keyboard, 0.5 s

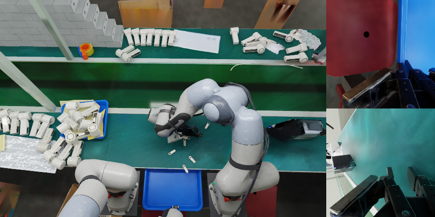R 210 1182 427, 86 45 -22, -45 89 8, 28. L 45 1249 18, -11 84 53, 2 -53 85, 7. Camera 1208, -1 89 46, 100 1 0

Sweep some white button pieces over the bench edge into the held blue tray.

R> a6 s36 L> x7
